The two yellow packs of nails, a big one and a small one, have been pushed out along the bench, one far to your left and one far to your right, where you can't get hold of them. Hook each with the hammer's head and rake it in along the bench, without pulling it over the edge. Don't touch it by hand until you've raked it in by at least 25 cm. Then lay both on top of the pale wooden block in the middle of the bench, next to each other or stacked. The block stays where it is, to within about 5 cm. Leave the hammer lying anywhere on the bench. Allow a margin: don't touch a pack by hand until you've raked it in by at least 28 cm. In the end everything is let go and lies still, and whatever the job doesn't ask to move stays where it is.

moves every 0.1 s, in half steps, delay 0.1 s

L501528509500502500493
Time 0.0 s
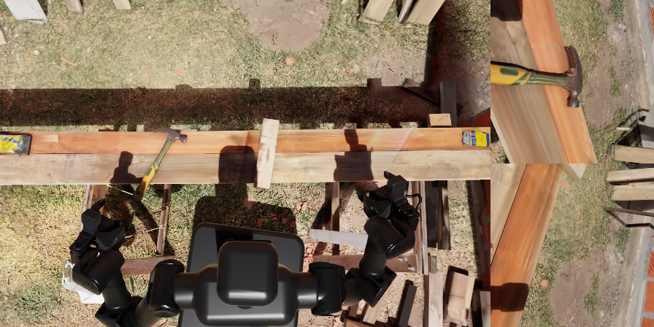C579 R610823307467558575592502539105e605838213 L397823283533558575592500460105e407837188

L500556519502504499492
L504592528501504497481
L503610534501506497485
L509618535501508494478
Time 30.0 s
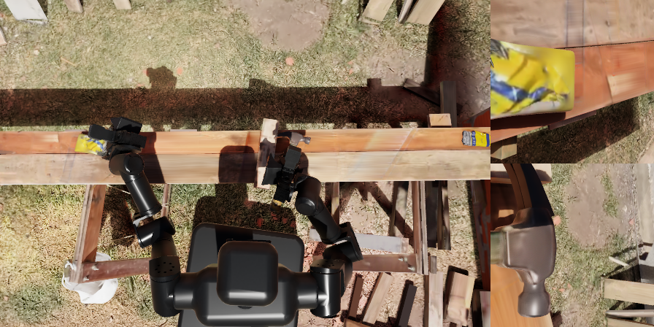C579 R552852336526563573595498468021e589844236 L365855344430571511516500599105e425836259

R642492498504530502490
R642490498506528501490
R642490498504528499490e513500468
R643494495503528498490e501504473
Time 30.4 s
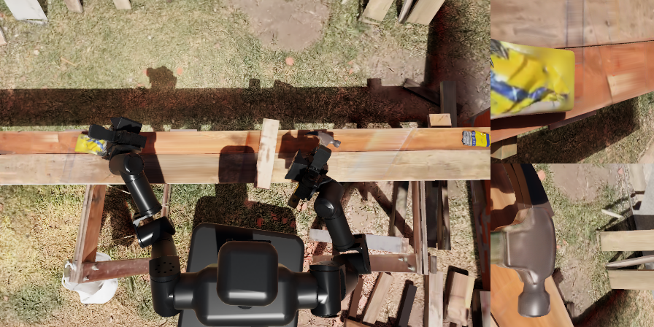C579 R579852335539561568587499451021e595843228 L365855344430571511516500599105e425836259

R642494494504530502490
R644494490501530502490
R644494487501528502490
R643494485503528501490e508496495
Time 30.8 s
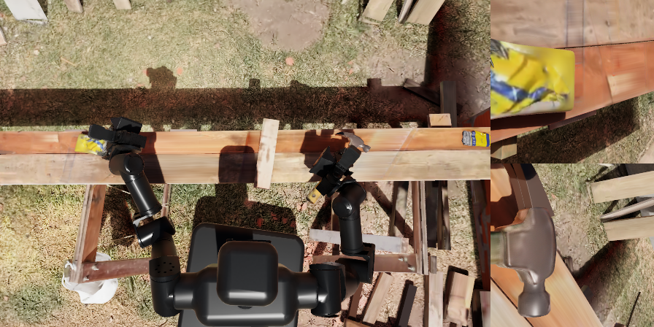C579 R607852334551562560576499435021e598842224 L365855344430571511516500599105e425836259

R642494484501528502490e501500502
R641496482502528503490
R642490486504528502490
R645490484501528502490
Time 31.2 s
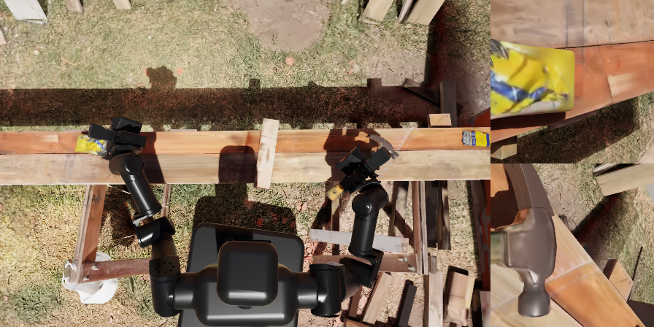C579 R634854330560563549563500423021e600841224 L365855344430571511516500599105e425836259

R643488485501528502490e515484531
R642488486503528501490e514482536
R637490487504528502490
R639490486501526502490
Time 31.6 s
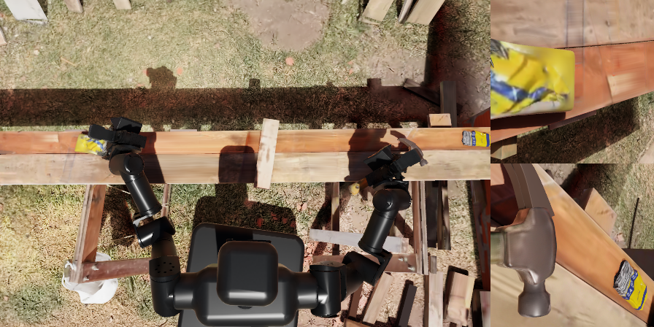C579 R662854327568564537548499412021e605837229 L365855344430571511516500599105e425836259

R643486485503526501490
R635494488503526501490e527458549
R628506488502526503490e523454557
R599524495502520506490
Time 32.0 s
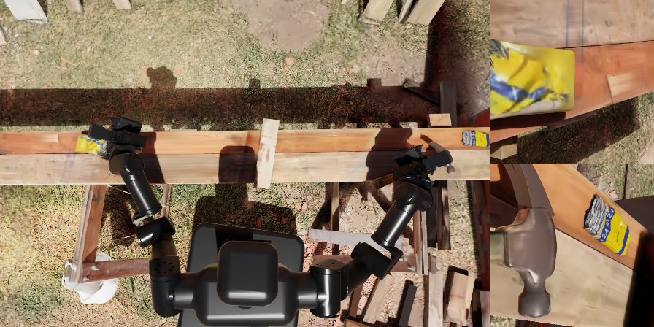C579 R689856323573565524532498405021e611829236 L365855344430571511516500599105e425836259

R583532496502516503490
R550540501502510503490
R529540500501506502490
R513526506
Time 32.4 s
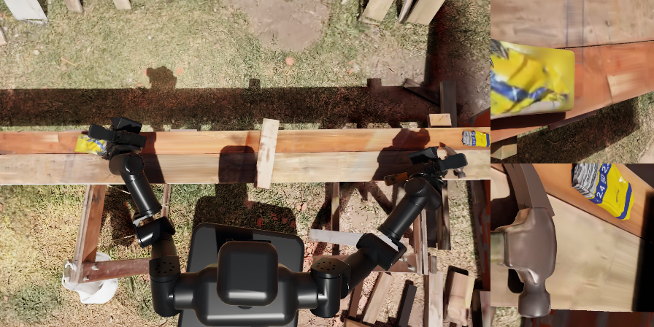C579 R702865322572567517523499403021e613823243 L365855344430571511516500599105e425836259

R508514505
R503502505
hold
hold
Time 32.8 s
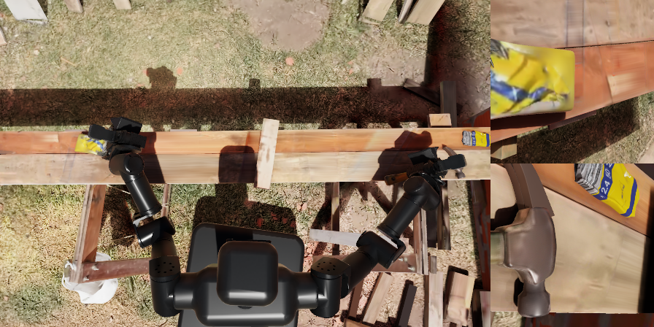C579 R704868322573566516522500403021e613822245 L365855344430571511516500599105e425836259

hold
R499500503501500502525
R499500503501500502525
R498500501500500500522
R500502500500500500507
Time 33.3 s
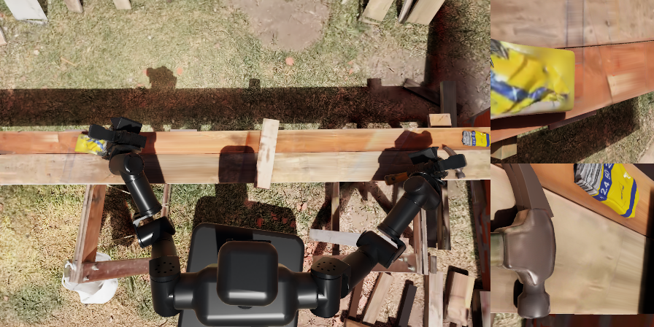C579 R704868322573567517522500403041e613822245 L365855344430571511516500599105e425836259

hold
hold
hold
hold
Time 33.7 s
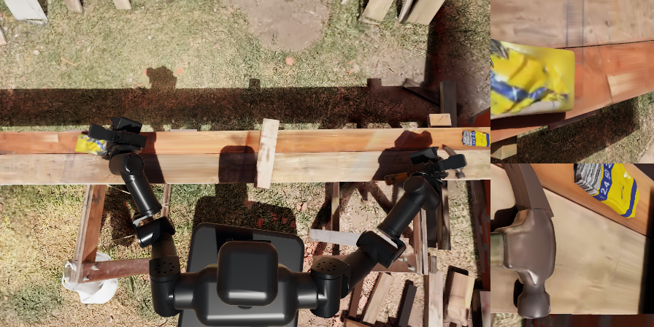C579 R704868322573567517522500403045e613822245 L365855344430571511516500599105e425836259

R489480498
R478462495
R458452491501500497500
R438456486501500494500
R409476478503498493507
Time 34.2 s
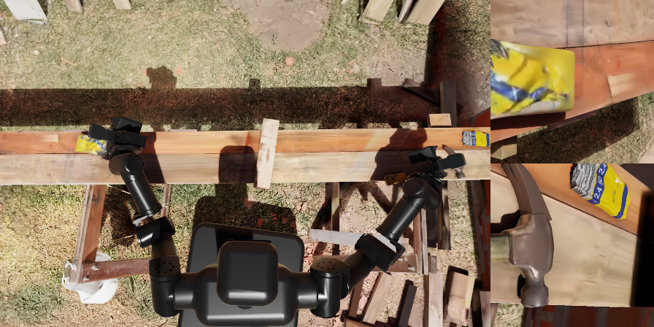C579 R698860321573566516522500402045e611826241 L365855344430571511516500599105e425836259

R392490473503498491507
R379504469502498489510e420578450
R375506469502500489507e407574453
R375508469503500491509
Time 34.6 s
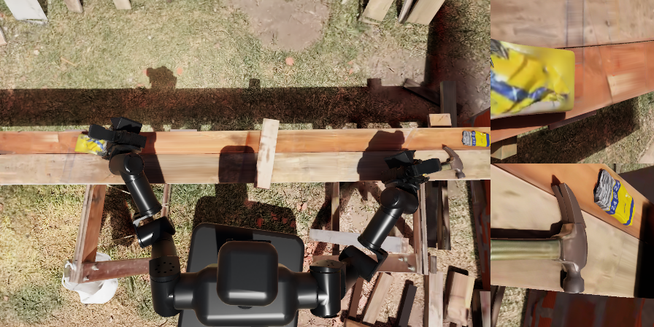C579 R676858316578560517522499402054e600839231 L365855344430571511516500599105e425836259

R380504471503498491506
R398506476503498493506
R416506481501498494500
R455504489
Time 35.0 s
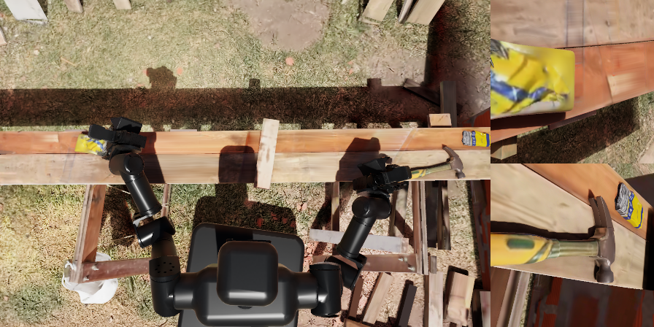C579 R655858311581555519522500402061e586848223 L365855344430571511516500599105e425836259

R483504497e482506495
Re489502502
hold
hold
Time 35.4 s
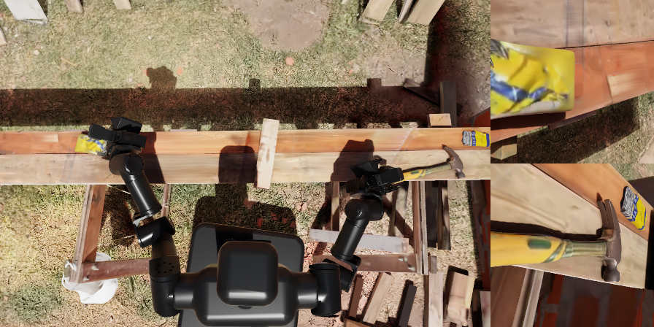C579 R651859310582555519523500403062e583849221 L365855344430571511516500599105e425836259

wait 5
R504510499
R507520500500502500500
R508532497
R506538498
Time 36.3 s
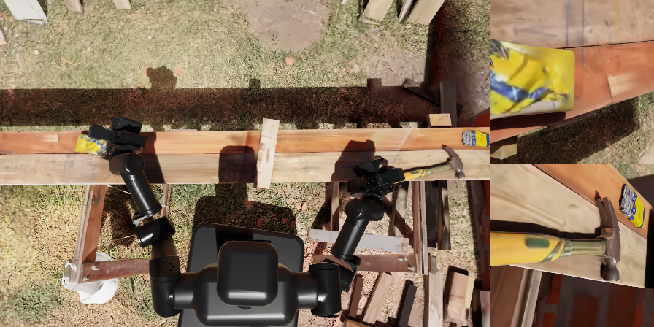C579 R652861310582554519522501402062e582849221 L365855344430571511516500599105e425836259

R503538498498500501495
R502536499498502501495
R500524500498500501460
R497512499500500500460e512496492
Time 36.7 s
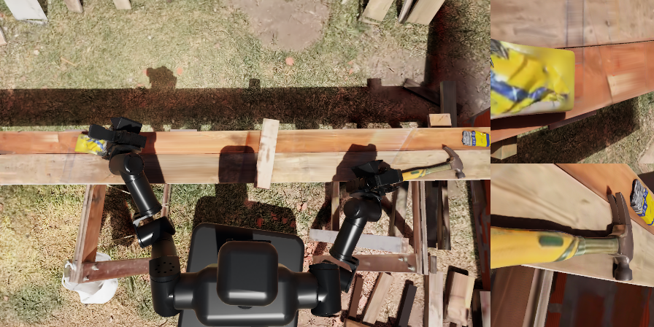C579 R653867310582555518521500402054e582850220 L365855344430571511516500599105e425836259

R499502498500500500460e513496491
R501502497497500499460
R501502497499500498460
R501502497499500498460
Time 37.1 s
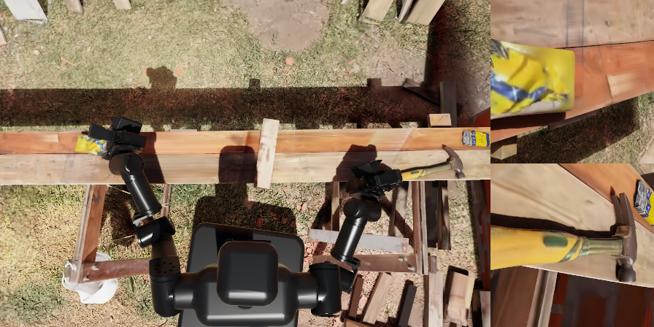C579 R653867310582555518522501402040e583849219 L365855344430571511516500599105e425836259

R501498497498500501490
R500494500498500504490
R500494500
R500496500
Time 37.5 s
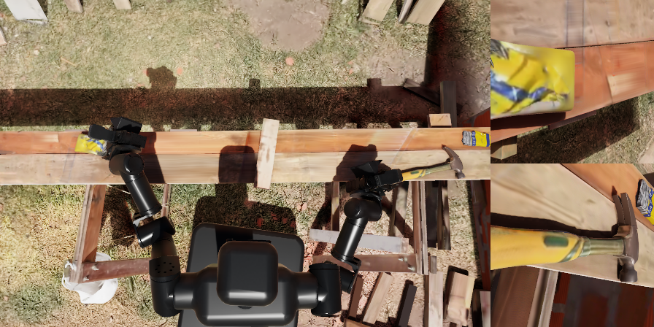C579 R653867310581556518522500402040e584849219 L365855344430571511516500599105e425836259

R502498499
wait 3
R518498498
R534498497
R555498493
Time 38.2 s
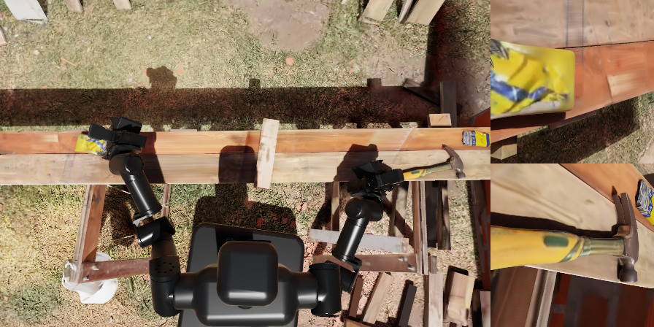C579 R654867310581556518522500402040e585849220 L365855344430571511516500599105e425836259

R567496492
R578496492
R584496493
R590494496
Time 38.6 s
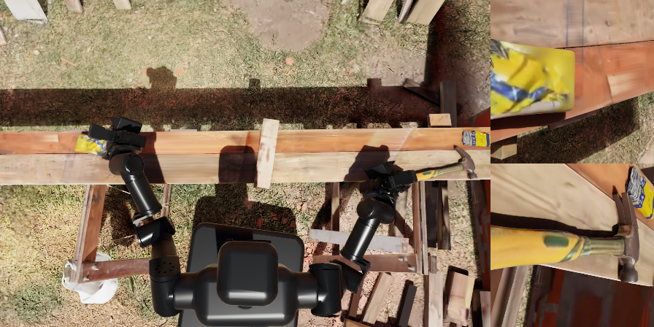C579 R667867309581556518522500403040e591846221 L365855344430571511516500599105e425836259

R593494496
R594494498
R594496498
R595494500
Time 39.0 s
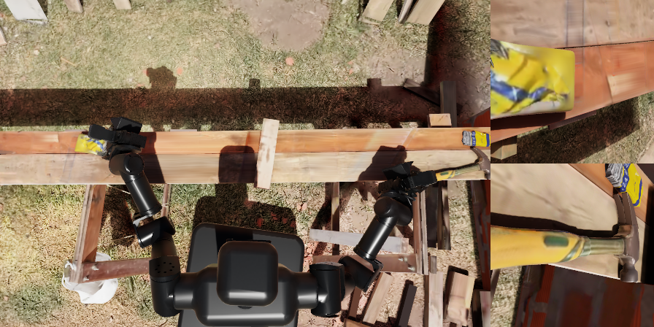C579 R685867309581556518523500403040e600841224 L365855344430571511516500599105e425836259

R597494499
R589494497502500499490
R580494498
R563494502500498500490e522472531
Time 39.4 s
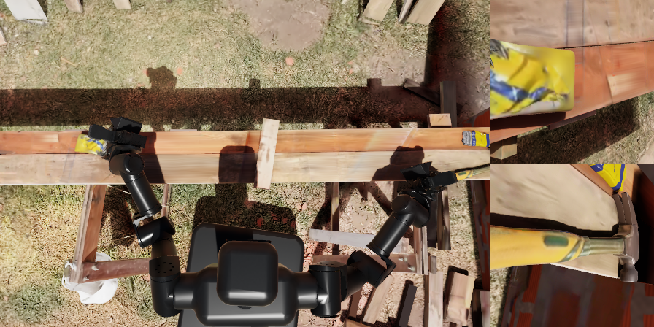C579 R702867309581556519523500403040e608834229 L365855344430571511516500599105e425836259

R549494506500496500490e517476527
R536494512503492501490
R532494513502486499490
R527496516500484500490
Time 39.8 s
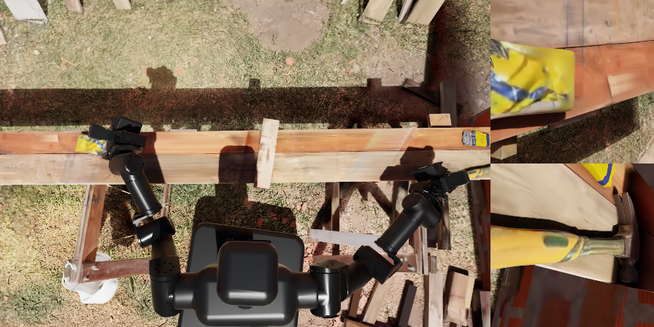C579 R711867310579556523528500404040e612829232 L365855344430571511516500599105e425836259

R524496518500484500490
R520496520500486500490
R517496522502488499490
R510496520502494499490
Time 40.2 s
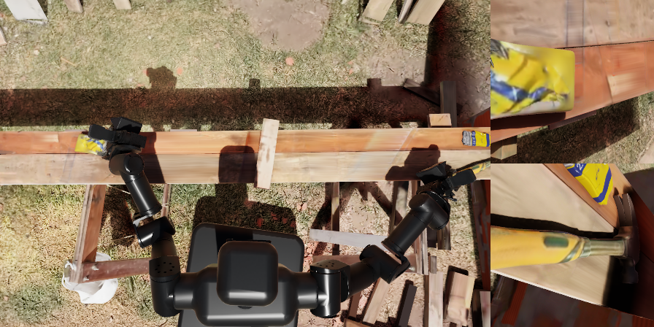C579 R716867313576556531538500408040e616824233 L365855344430571511516500599105e425836259

R506496517502496499490
R503494512
R501494509
R502494506
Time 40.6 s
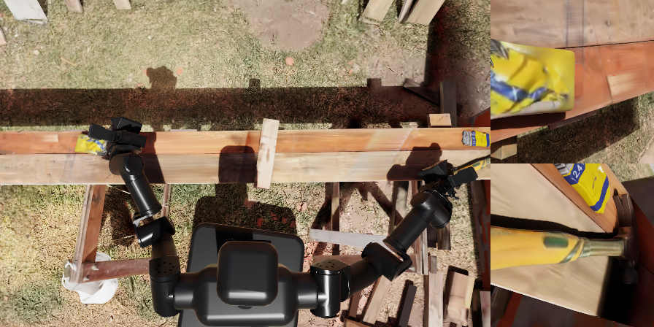C579 R717867315576556533540500408040e617823235 L365855344430571511516500599105e425836259

R501494504
R501496504
R501496504
R501496504
R501496504
hold
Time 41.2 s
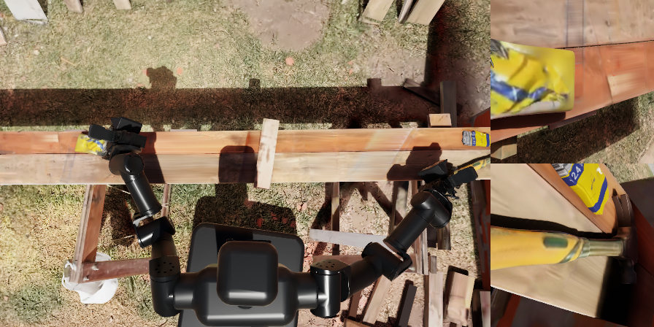C579 R717867315576556533540500409040e617822235 L365855344430571511516500599105e425836259

hold
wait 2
R491500501
R481500503
R463504505
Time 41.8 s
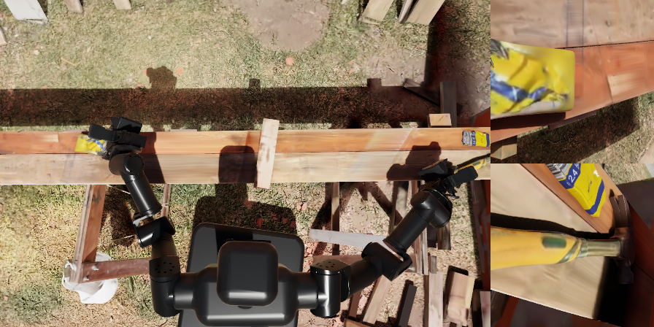C579 R717866316576555534540500409040e617822235 L365855344430571511516500599105e425836259

R451506506
R442508509
R437508510
R431508512
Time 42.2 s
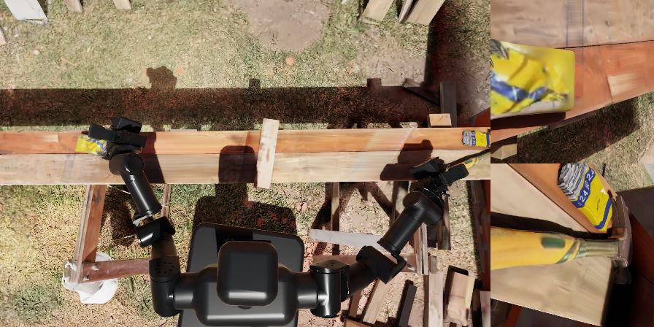C579 R707865318577555534540500408040e613828232 L365855344430571511516500599105e425836259

R428510511
R422510508
R418510506
R411510503e447542489
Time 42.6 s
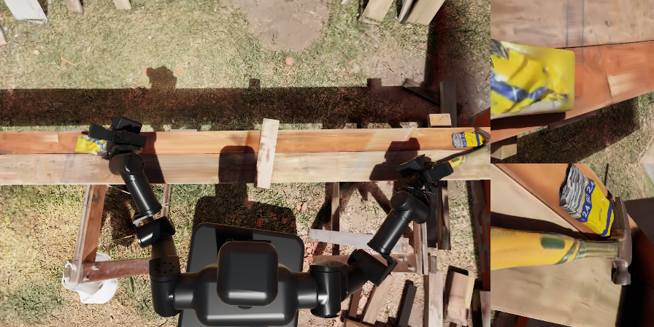C579 R694865320577555533540500408040e607835229 L365855344430571511516500599105e425836259

R407510501e441544491
R403510498
R405508497
R405508500
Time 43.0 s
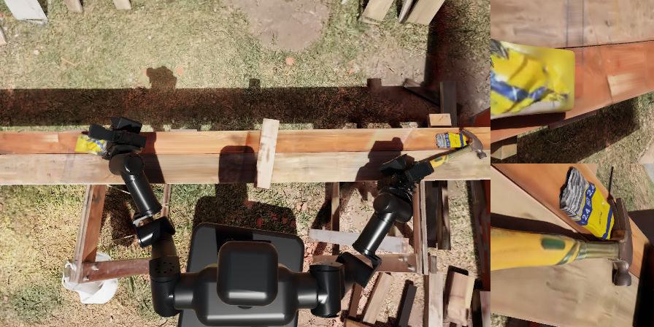C579 R677865320577555533540500408040e597842227 L365855344430571511516500599105e425836259

R403508501
R400510501
R402510500
R402510500
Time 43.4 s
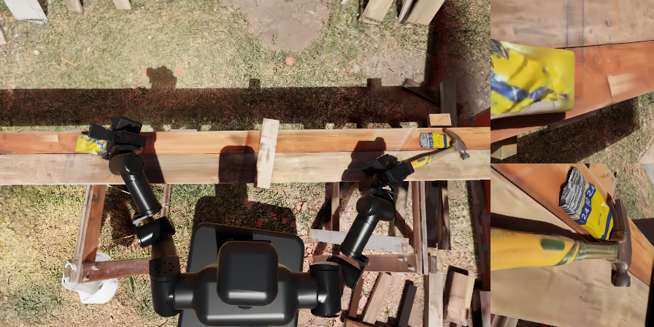C579 R659865320577555533540500408040e587847224 L365855344430571511516500599105e425836259

R403510501
R403510501e474510479
R400508501e480508477
R405508500
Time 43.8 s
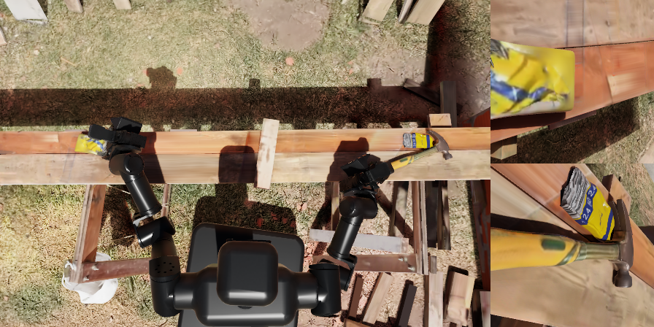C579 R641866320577555533539501408040e580850221 L365855344430571511516500599105e425836259

R406508502
R421508499
R432508499e491502489
R461508499e505500492
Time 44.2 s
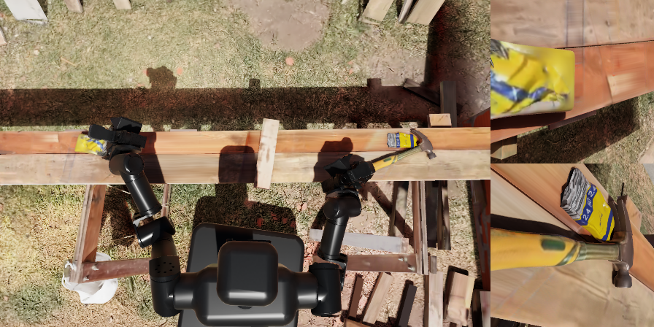C579 R626866320576555534540501408040e575852219 L365855344430571511516500599105e425836259

R483508499
R494506499
R496506498
R496506498
R496506498
R496504498
R497504499
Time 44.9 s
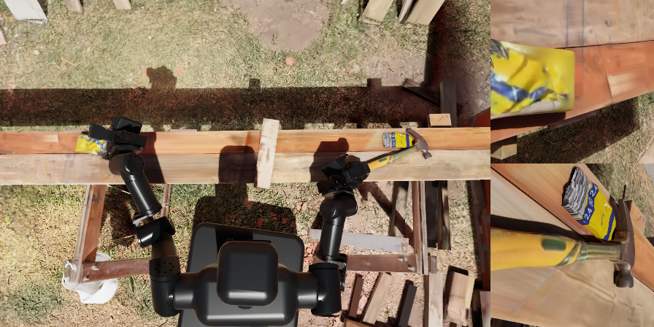C579 R623866320576555534540500408040e575851218 L365855344430571511516500599105e425836259

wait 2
R502500499
R504498499
R515496497
R527494497e531492496
R539492491e538490492
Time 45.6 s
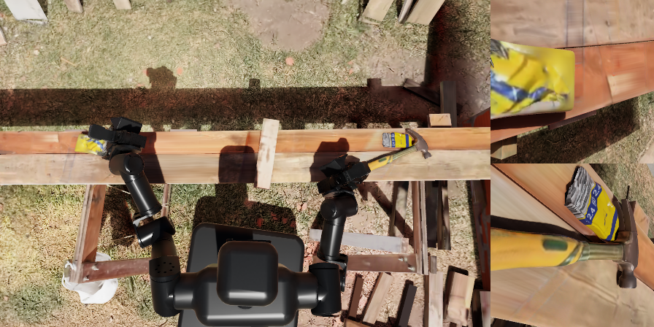C579 R623867320575556534541500409040e576851217 L365855344430571511516500599105e425836259

R548492485
R547494481
R545492478
R538494478
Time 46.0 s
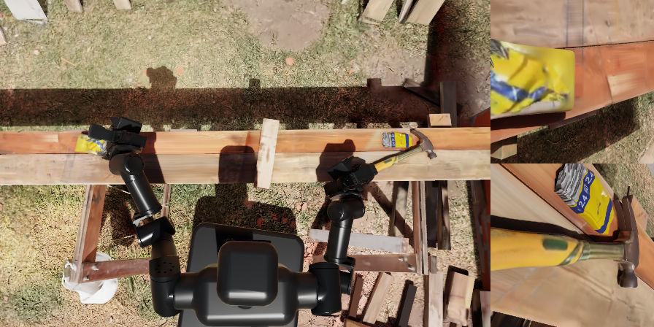C579 R629867318575557535542500409040e581850215 L365855344430571511516500599105e425836259

R532494476
R522492483501504497514
R517492489499504498514e514494493
R514494496501502497513e513496498
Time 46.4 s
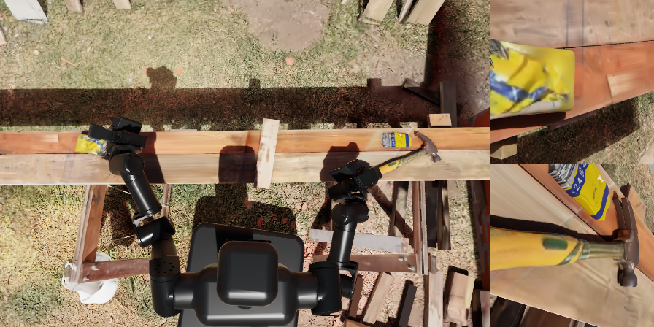C579 R632867315575557534541500409045e583850213 L365855344430571511516500599105e425836259

R511494498501502497505
R505498497
R506496498
R506496501
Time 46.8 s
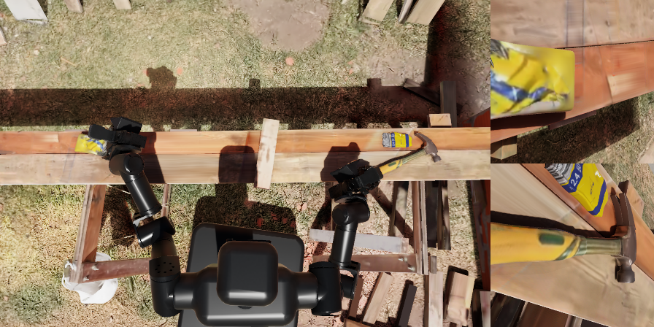C579 R633866315576556534541500409053e584849212 L365855344430571511516500599105e425836259

R504498499
R508480509
R515464519502504499500
R522456545503512501507
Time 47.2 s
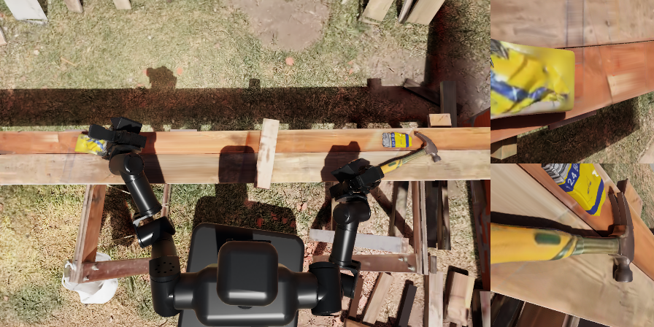C579 R634864315576556533540499408053e584849215 L365855344430571511516500599105e425836259

R523460564501520504507
R522472593501530509516
R523482612502538513513
R517492621501542516519e455438680
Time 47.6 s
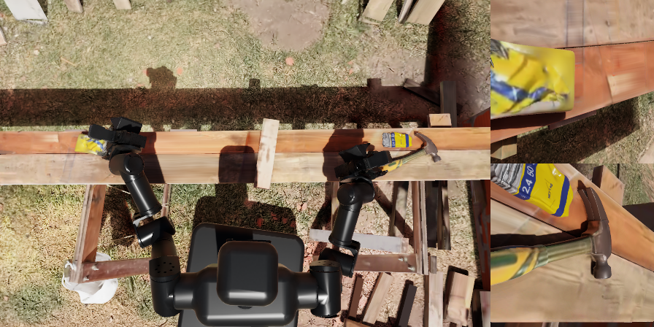C579 R640859328579559518522499403065e583845236 L365855344430571511516500599105e425836259

R517490621500542514513e457410679
R508494604502534513515
R507494588502528513509
R503496548501514509505
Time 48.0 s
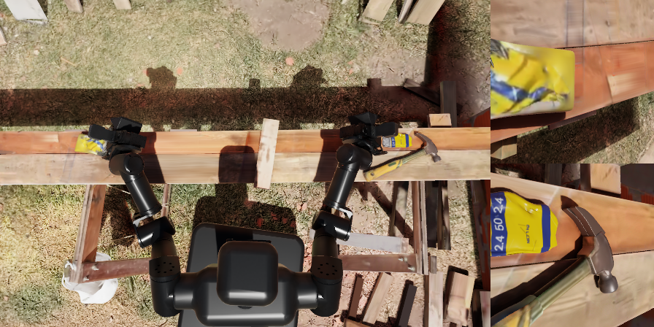C579 R644859348576565496495500400084e577831265 L365855344430571511516500599105e425836259

R497492521
R501496502
hold
hold
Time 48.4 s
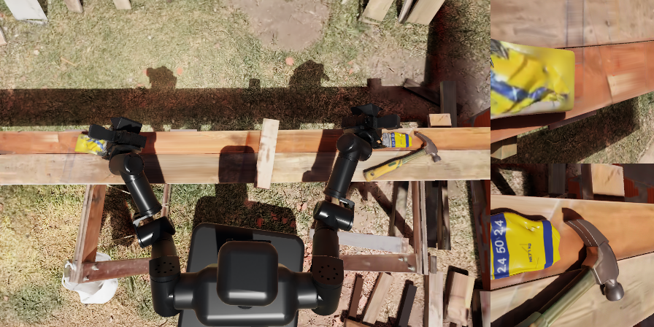C579 R644858352574567494491500400087e577824272 L365855344430571511516500599105e425836259

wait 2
R513508498499496503500
R528514499501490504500
R542518494501488504500
R544522495501488504500
R544526495498492504500
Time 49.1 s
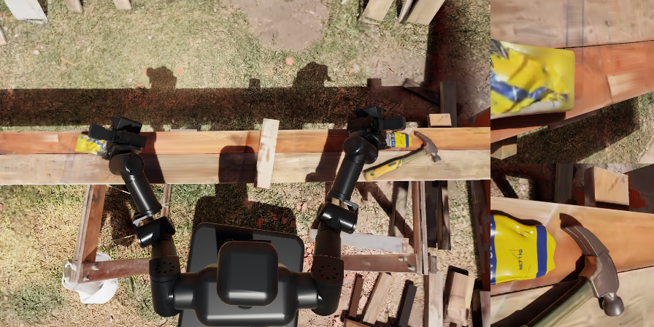C579 R650861352572569499499501400087e581824271 L365855344430571511516500599105e425836259

R544530495498494504500
R538528499
R535524499
R526520500
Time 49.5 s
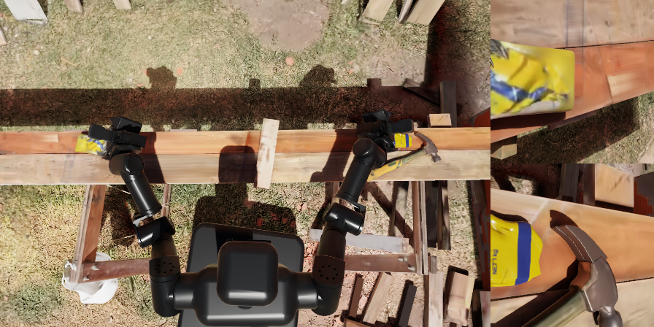C579 R658867351571571502503500400087e586822270 L365855344430571511516500599105e425836259

R522516500
R511506502500500500460
R504500502500500500460
R499496503502500499460
